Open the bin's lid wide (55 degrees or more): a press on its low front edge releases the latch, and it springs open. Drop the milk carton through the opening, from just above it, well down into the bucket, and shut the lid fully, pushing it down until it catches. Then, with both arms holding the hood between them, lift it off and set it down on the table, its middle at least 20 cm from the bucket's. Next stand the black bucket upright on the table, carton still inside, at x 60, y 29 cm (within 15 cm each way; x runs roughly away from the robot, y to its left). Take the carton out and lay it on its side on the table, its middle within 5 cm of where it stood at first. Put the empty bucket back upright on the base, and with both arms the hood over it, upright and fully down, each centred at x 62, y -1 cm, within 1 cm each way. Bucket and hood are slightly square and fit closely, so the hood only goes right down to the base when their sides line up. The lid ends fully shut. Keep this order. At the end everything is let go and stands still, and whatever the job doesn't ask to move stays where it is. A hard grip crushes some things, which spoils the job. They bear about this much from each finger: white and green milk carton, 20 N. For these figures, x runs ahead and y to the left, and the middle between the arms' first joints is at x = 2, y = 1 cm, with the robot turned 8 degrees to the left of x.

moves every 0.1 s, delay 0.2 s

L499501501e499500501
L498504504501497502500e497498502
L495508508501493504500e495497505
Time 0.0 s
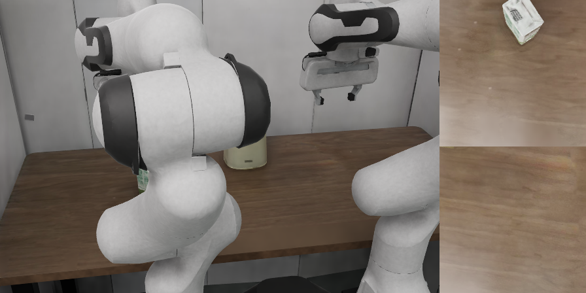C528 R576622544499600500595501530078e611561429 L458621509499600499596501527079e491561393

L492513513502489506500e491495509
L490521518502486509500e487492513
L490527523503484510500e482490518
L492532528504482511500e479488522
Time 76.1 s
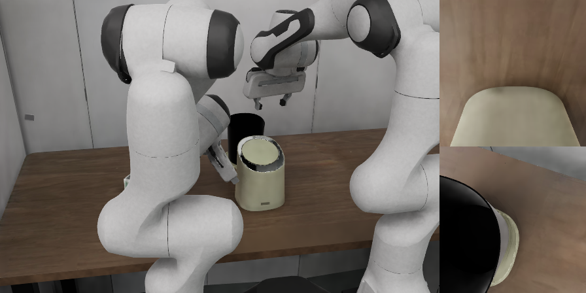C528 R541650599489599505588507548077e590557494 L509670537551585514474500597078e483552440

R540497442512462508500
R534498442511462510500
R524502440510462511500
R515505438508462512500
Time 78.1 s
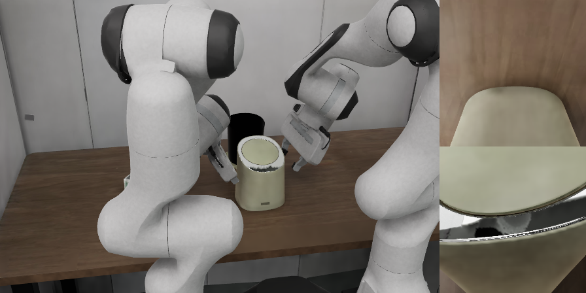C528 R549669549450585485474501596077e601552467 L509670537551585514474500596078e483552440

R500503496
R501503496
R501501498
R501500499
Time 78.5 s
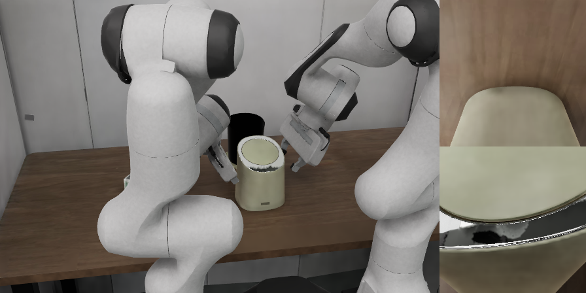C528 R548669548449585486474500597077e601552467 L509670537551585514474500596078e483552440

hold
hold
hold
hold
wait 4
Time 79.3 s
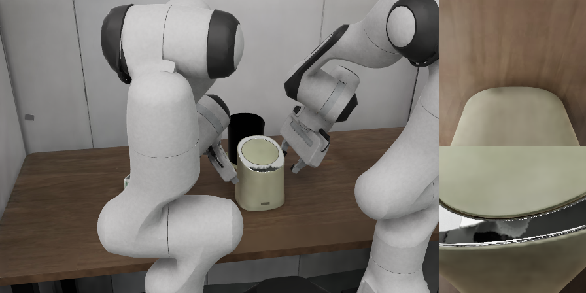C528 R548670548449585486474501597077e601552467 L509670537551585514474500597078e483552440

hold
R498495499 L504494501
R496491499 L507488502
R494491498 L510488503
R492491497 L511491503
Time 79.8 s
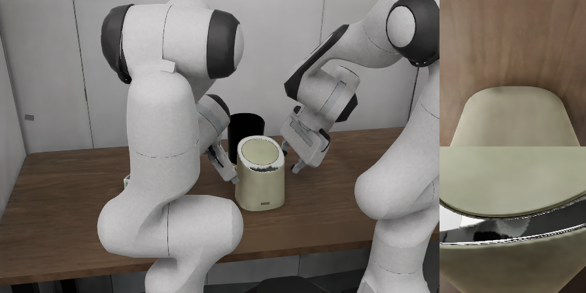C528 R548669548449585486474500597077e601552467 L509670537551585514474500597078e483552440

R490493497 L512495502
R488495496 L512499502
R488496496 L512501502
R487497496 L513501502
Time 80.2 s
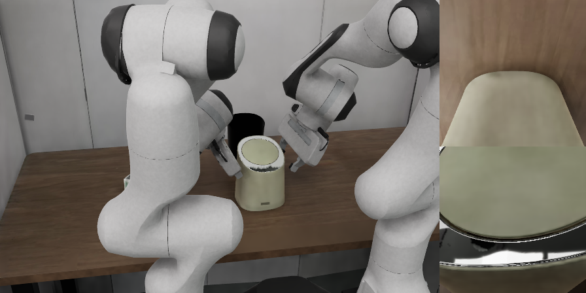C528 R546668547449585486473499596077e601552466 L512667538551585514474500597078e484552438

R488497497 L512502503
R489497498 L511502503
R491497499 L508503503
R492497499 L507503503
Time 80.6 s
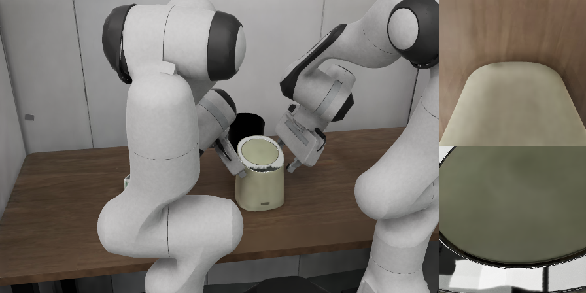C528 R544668546449585486473499596077e600552466 L514666538551585514474500597078e484552438

R492497499499501499495 L507503503500500500495
R492497499499501499495 L507503503500500500495
R493497499499500499495 L506503502500500500495
R493497498 L508504501
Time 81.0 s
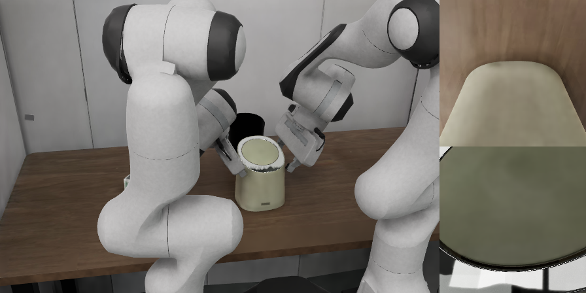C528 R544668547449585486474500596072e600552466 L514666538551585514474500596072e484552438

R494497497499499500495 L507504501500500500495
R494498497499499500495 L507504501500500500495
R495498497499499500495 L507504501
R495498496 L508504500
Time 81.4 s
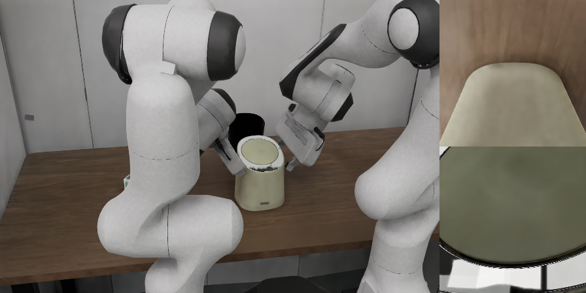C528 R544668547449585487475499597064e600552466 L513666538551585514473500596065e484552438

R495498496 L508504500
R495498496 L508504500
R495498496 L508504500
R495498496 L508504500
R495498496 L508504500
R495498496 L508504500
R495498496 L508504500
R495498496 L508504500
R495498496 L508504500
R495498496 L508504500
R495498496 L508504500
R495498496 L508504500
R495498496 L508504500
R493487493 L511492498
R491476490 L514481497
R491464489 L515468496
R492454487 L517456495
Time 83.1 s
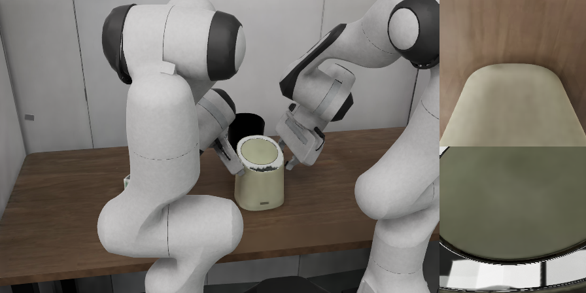C528 R544667547449585488475499597062e601552465 L513666538550585514473500596064e484552437

R493465491497498500500 L514465498
R495480496497498501500 L511478501500501497500
R496492496496498500500 L511489501499501497500
R496499496496497499500 L511496501499501497500
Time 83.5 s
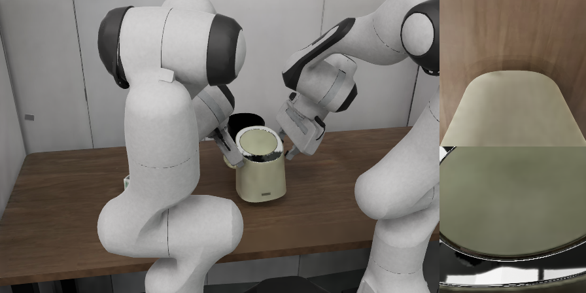C528 R544659547449585490475497597062e604552458 L513659538549586515473499596064e484552432

R496500497495498499500 L511497501
R496500497496498499500 L511497502
R496500497496498499500 L511497502
R496500497496498499500 L511497502
R496500497496498499500 L511497502
R496500497496498499500 L511497502
R496500497496498499500 L511497502
R496500497496498499500 L511497502
R496500497496498499500 L511497502
R496500497496498499500 L511497502
R496500497496498499500 L511497502
R494490497496498499500 L514486503
R492479497496498499500 L517475504
R493460500496498499500 L517455508
R493442503496498500500 L518437510
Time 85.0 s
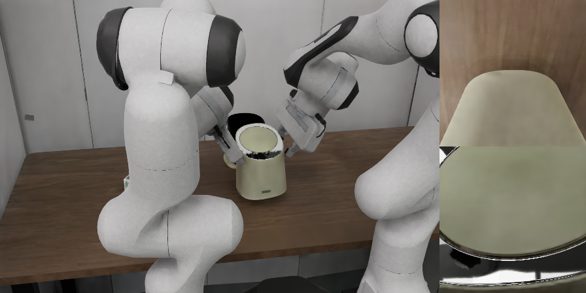C528 R544657547448585490475497597062e605552456 L513657538549586515474499596064e484552430

R494430505497498500500 L518424512
R494424505497498500500 L519418512
R494427510497498499500 L518421517
R493432516496499499500 L517426523
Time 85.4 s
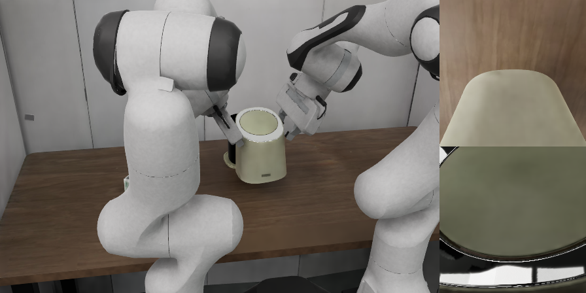C528 R544644550448585489475497597062e606553453 L512643541549586514474499597064e483552426

R490443528495499498500 L515437536498501497500
R488453539494500497500 L512446548497502497500
R485468553494500497500 L510462562496502497500
R483482564493500496500 L508476574495503496500
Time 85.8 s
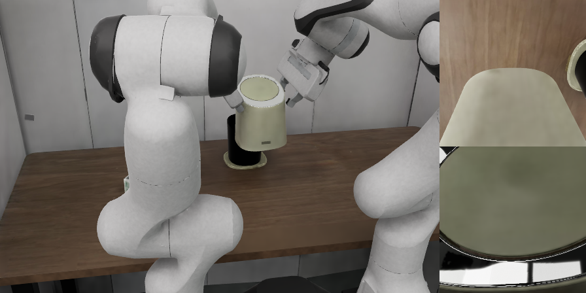C528 R544625555447584490475496597062e608554449 L512624546549586515474498596064e483552421

R482496572492500496500 L507490582494503496500
R481504576491500495500 L506499586494504496500
R480507578491500495500 L506502587494504496500
R480506578491500496500 L506501586495504496500
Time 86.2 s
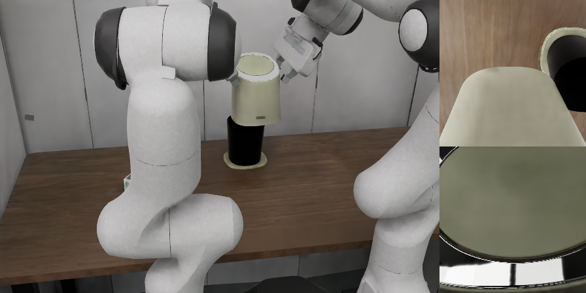C528 R541614571446584490478497597062e603552462 L509613563549586513475500597064e482552437

R481510572492500496500 L507504581496503496500
R482513567493500497500 L508507576496503496500
R485523551494500498500 L511516559497502496500
R488531536494500498500 L513524544498502497500
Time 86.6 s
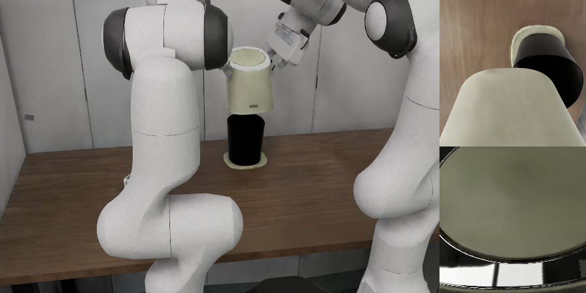C528 R537616592448584487479502598062e595554483 L505615584550586508478504597064e480557460

R492533523495500499500 L513527530499501497500
R496531516496499500500 L512525521500501497500
R496520510497499501500 L513513515501501497500
R496511508 L513504512503501497500
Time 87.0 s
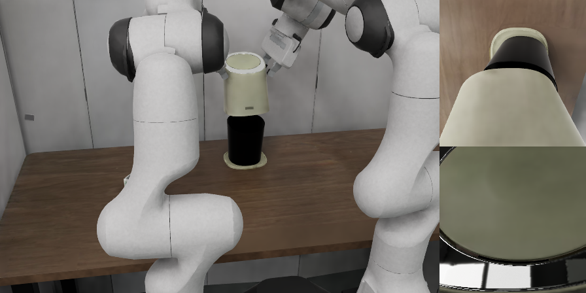C528 R536624603450585485480505598062e590558495 L504623595551586504478508597064e478564473

R497504506 L513498511503502497500
R497502506 L513495510504502497500
R497502505 L514496509503502497500
R497503504 L514497509503502497500
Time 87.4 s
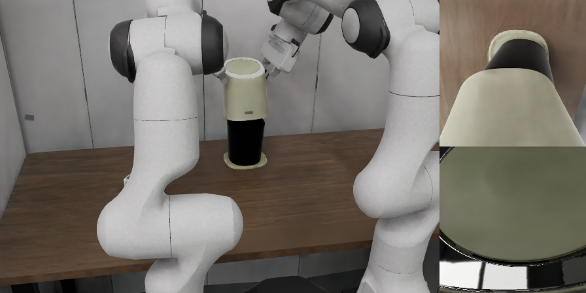C528 R536627604451586484480507598062e590559497 L503626597551586503478509597064e478565476

R497504504 L514498508503502497500
R497504504 L514498508503502497500
R497504504 L514498508503502497500
R497504504 L514498508503502497500
R497504504 L514498508503502497500
R497504504 L514498508503502497500
R497504504 L514498508503502497500
R497504504 L514498508503502497500
R497509504502498503500 L518502508506501498500
R496514504505497503500 L522506508509500499500
R497520504505496503500 L523512507510500499500
R498525500504496503500 L524516504509500499500
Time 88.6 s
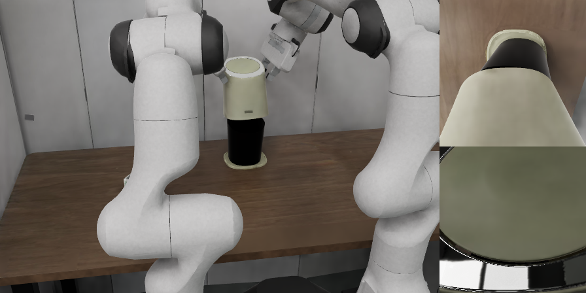C528 R536627605450586486480505598062e590559497 L503626597551586505477508597064e478565476

R497525495501497503500 L523515499507501498500
R496523491500497503500 L522511496506501498500
R496520488499498503500 L521507493505501497500
R496518486499498502500 L521505491505501497500
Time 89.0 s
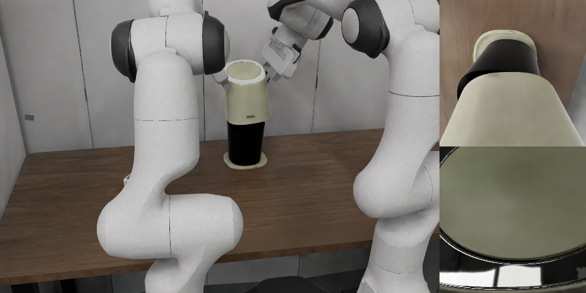C528 R537630606450586490478499598062e589559498 L505631599549587509476503597064e479565476

R495518486499498502500 L521506492505501496500
R495518486 L521508493504502496500
R495519488 L520510495504502496500
R495520490 L520512497504502495500
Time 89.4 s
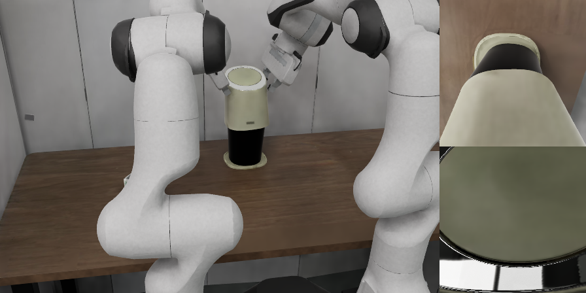C528 R537636605450586489477499597062e589559498 L505635597548587510476502597064e479564474

R495525492501499503500 L520518498506501496500
R495531493502499503500 L520523499507501496500
R496536493503499503500 L520528499508501496500
R496540492504499503500 L520531498509501496500
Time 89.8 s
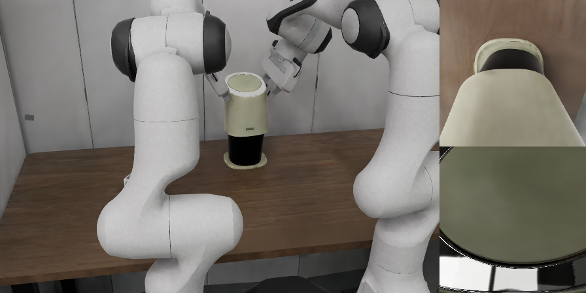C528 R537640603449586490477498597062e589559498 L505639596547588511476501597064e479564474

R496540490504498503500 L521531496509501496500
R496539488504498502500 L521530494509501496500
R499531489503498502500 L518522494507501496500
R500523491 L515515494506502496500
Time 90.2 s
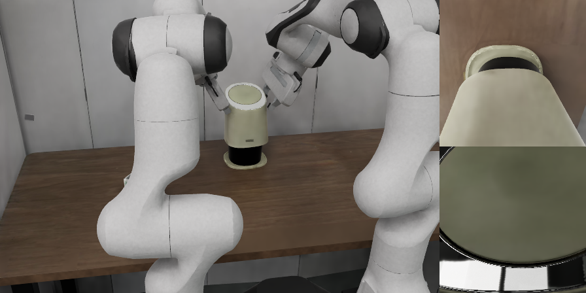C528 R537648603448585494478494597062e589559498 L505647595546587515477496597064e480564474

R499514493 L514506497505502496500
R499509496 L514500499504501496500
R498506497 L513498500504501496500
R498506497 L513497501504501496500
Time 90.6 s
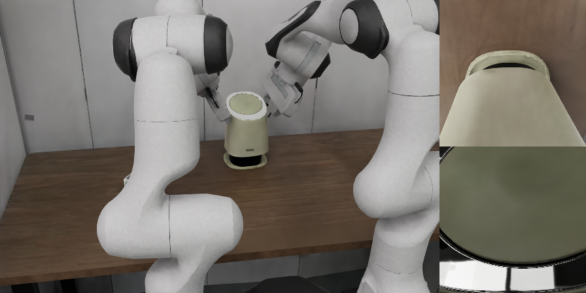C528 R538655600448585496478491597062e589559498 L506654592546587517477493597064e480564474

R498506497 L513497501504501496500
R499506497 L513497501504501496500
R498505497 L513498500503501496500
R498505497 L513497500503501497500
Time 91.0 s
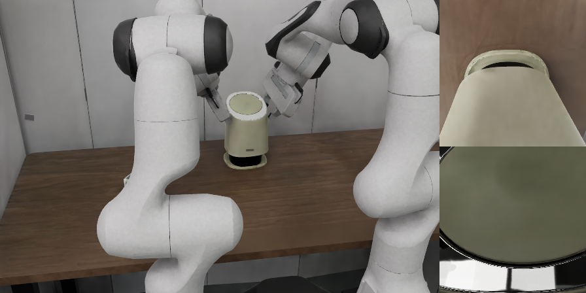C528 R538655600447585496478491597062e588559498 L506654593547586518477493597064e480564474

R498505497 L513497500503501497500
R498505497 L513497500503501497500
R498505497 L513497500503501497500
R498505496 L513497500503501497500
R498505496 L513497500503501497500
R496511497 L513502501503501497500
R495516498 L514508502503501497500
R494522499 L514513504503501497500
R494526501 L513517506503501497500
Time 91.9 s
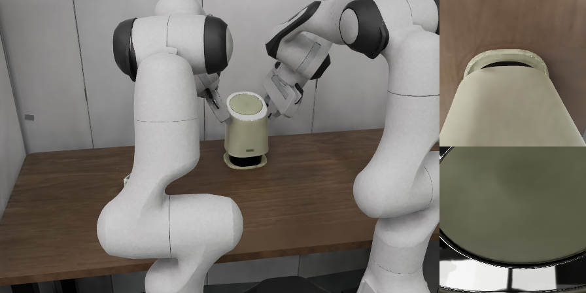C528 R538656600447585497478490597062e589559498 L506654593547586518477492597064e480564474

R493526502 L513519507502502497500
R494524502 L512519508502502497500
R494520502 L513516507502502497500
R494515502 L513513507503501496500
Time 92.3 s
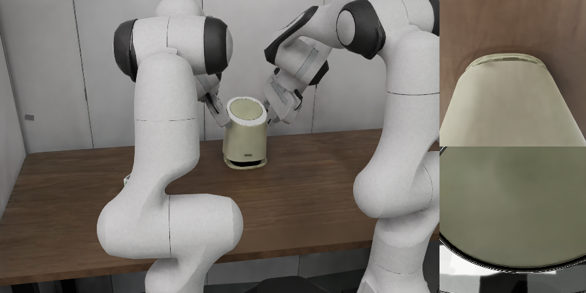C528 R538660601447585496478490597062e588560500 L506658593547586519477492597064e480565475

R495513502 L513510507503501496500
R495511501 L513509506503501497500
R495511503 L512509507502501497500
R495513504 L510510508502501497500
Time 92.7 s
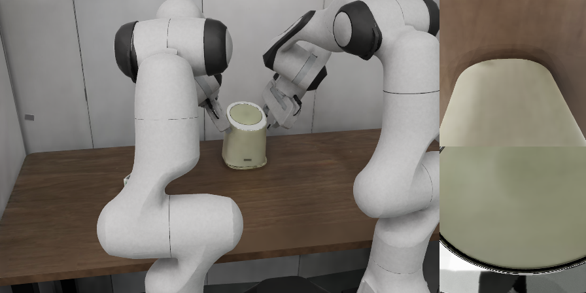C528 R538665601448585496478490597062e586562503 L506662593547586519477492597064e480566477

R496513504 L510510508502501497500
R496512504 L511509508502501497500
R496512504 L511509508502501497500
R497512504 L512509508502501497500
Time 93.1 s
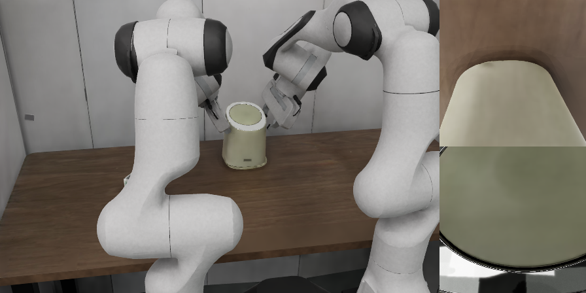C528 R537665601447585497478490597062e586562503 L506662593547586519477491597064e480567477

R497512504 L512509508502501497500
R497512504 L512509508502501497500
R497512504 L512509508502501497500
R497512504 L512509508502501497500
R497512504 L512509508502501497500
R497512504 L512509508502501497500
R497512504 L512509508502501497500
R497512504 L512509508502501497500
R497512504 L512509508502501497500
R495499499 L515496504502501497500
R494485493 L519482500502501497500
R494474494 L519472500502501497500
R494464494 L519462501502501497500
R494463493 L519461500501501497500
R494466492498498500500 L519466499500501497500
R494486491497498499500 L518487498499501497500
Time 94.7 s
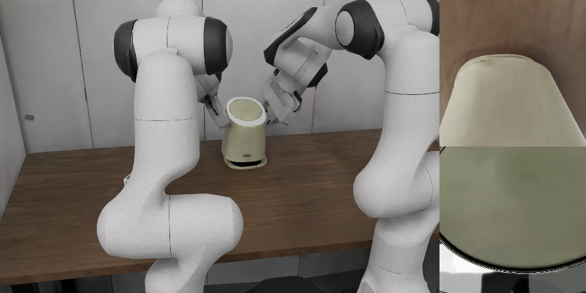C528 R537662602446584498478488597062e587561501 L506658594547586521477489597064e480565476

R494505490497498499500 L518507497498501498500
R496518491496498498500 L516520497498501498500
R499524493496498498500 L513526498498501498500
R498519496497498499500 L513521500
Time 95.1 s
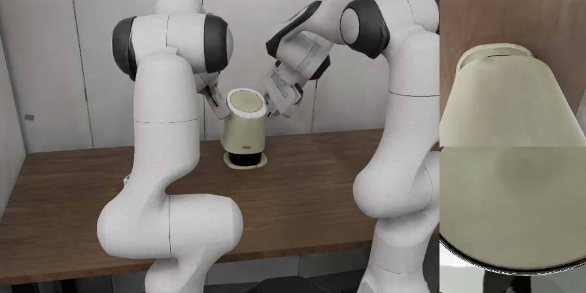C528 R537655602445584500479486597062e589559498 L506651594548585522477487597064e480563472

R497513498 L512514502
R497507500 L512507503
R496504500 L511503504
R496503500 L511502504502501498500
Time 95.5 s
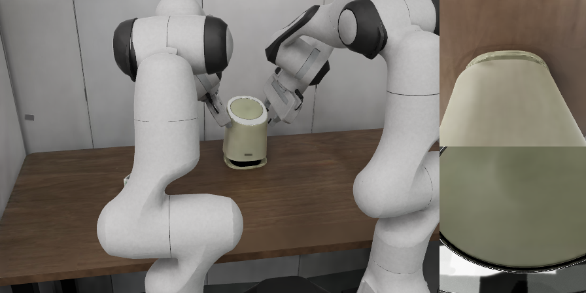C528 R538660600447585497478490597062e588560499 L506657592548586519477491597064e480564474

R496503500 L511502504502501498500
R496503500 L511502504502501498500
R496503500 L511502504502501498500
R496503500 L511502504502501498500
R496503500 L511502504502501498500
R496503500 L511502504502501498500
R496503500 L511502504502501498500
R496503500 L511502504502501498500
R495505501 L512505506502501498500
R493507503 L512508508501501498500
R493510504 L511511509501501498500
R492512506 L511514511501501497500
R493512506 L510513511502502497500
R494512507 L509512511502502497500
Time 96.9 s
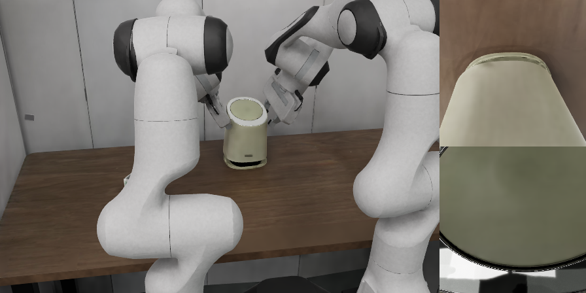C528 R538661600447585497478490597062e588560500 L506658592548586519477491597064e480565475

R495508507 L510508511502501497500
R495506507 L510504510502501497500
R495504506 L510501510502501497500
R495503506 L511500509503501497500
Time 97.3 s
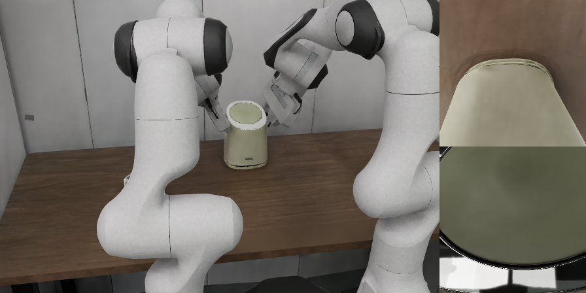C528 R538663600447585497479490597062e587561501 L506661592547586518477492597064e480566477

R495503505 L511500509502501497500
R495503505 L511500509502501497500
R495504505 L511500508502501497500
R495504505 L511500508502501497500
R495504505 L511500508502501497500
R495504505 L511500508502501497500
R495504505 L511500508502501497500
R495504505 L511500508502501497500
R495504505 L511500508502501497500
R494507505 L511503509502501497500
R494510504 L512506509502502497500
R494512504 L512508509502502497500
R494513504 L512510509502502497500
R494513506 L511510510502502497500
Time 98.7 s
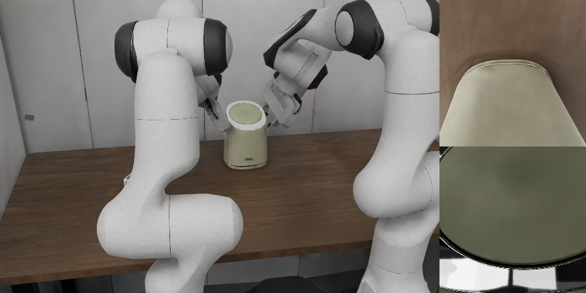C528 R538664600447585497478490597062e587561502 L506662593547586519477491597064e480566477

R495513507 L510509511503501497500
R495511506 L511507510502501496500
R495510506 L511506509502501496500
R495510505 L511506509502501496500
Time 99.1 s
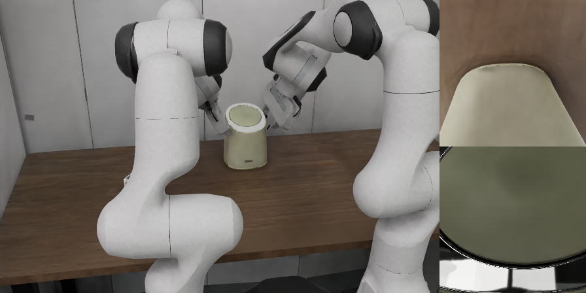C528 R537665601447585497479490597062e587562502 L506664593547586519478491597064e480567478

R495510505 L511506509502501497500
R495510505 L511506509502501497500
R495510505 L511506509502501497500
R495510505 L511506509502501497500
R495510505 L511506509502501497500
R495510505 L511506509502501497500
R495510505 L511506509502501497500
R495510505 L511506509502501497500
R495510505 L511506509502501497500
R495510505 L511506509502501497500
R502509506 L504506506502501497500
R508508506 L497505504502501497500
R515506507499499501516 L489504501502501497500
R522504508499499501516 L482504498502501497500
R528490509496499500509 L474494495500501497514
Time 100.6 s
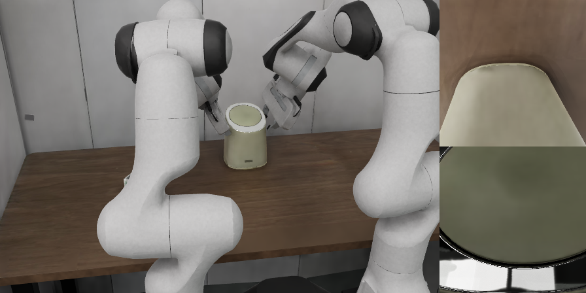C528 R537666601447585497478489597066e587562503 L506664593547586519478491597064e480567478

R534476510494499499500 L468484493498501497514
R539459511493499498500 L461466489495500496509
R544448511492499496500 L456449488493500496500
R541453508492499496500 L459449489494500497500
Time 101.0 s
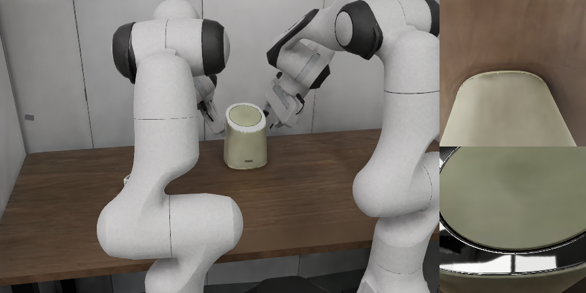C528 R540663602445584495478492597078e588561502 L502663593549585518477492597078e478567477

R537463506493500496500 L464457490494500499500
R530482504495500495500 L475476492495499500500
R524496503496500495500 L485491494496499501500
R521504502497500494500 L490501496497500501500
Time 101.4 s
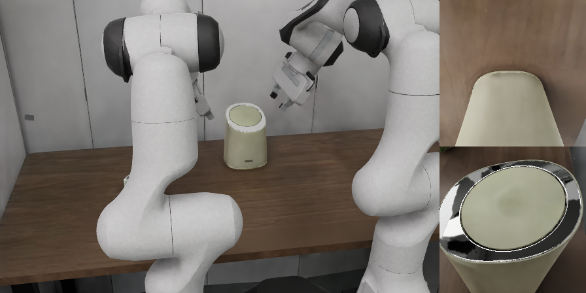C528 R546648604444583490478496597078e591559499 L492648591552584514478497597078e476563472

R520506502497499494500 L491504496497500501500
R520506502497499495500 L491503497497500501500
R520506502497500495500 L491503497497500501500
R518505504498500496500 L491503498
